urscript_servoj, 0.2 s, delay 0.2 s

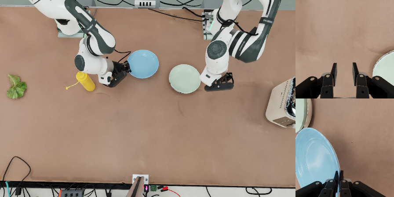R joints 8 25 32 -126 44 145 -31, 368 -87 82, -30 53 -79, 38 -69 -61, 6. L joints -16 7 -5 -128 23 123 -36, 476 408 167, -4 36 -93, -2 -93 -36, 32. Camera 868 33 1051, -32 0 -95, -1 100 0
servoj([0.1324, 0.4427, 0.5569, -2.2028, 0.7694, 2.5320, -0.5344]) # right
rq_move(238) # right
servoj([-0.2831, 0.1187, -0.0914, -2.2394, 0.4026, 2.1410, -0.6341]) # left
rq_move(163) # left

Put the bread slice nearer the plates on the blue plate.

servoj([0.1373, 0.4404, 0.5521, -2.2030, 0.7573, 2.5306, -0.5279]) # right
rq_move(255) # right
servoj([-0.1832, -0.0197, -0.0087, -2.3697, 0.3699, 2.2525, -0.3343]) # left
rq_move(162) # left
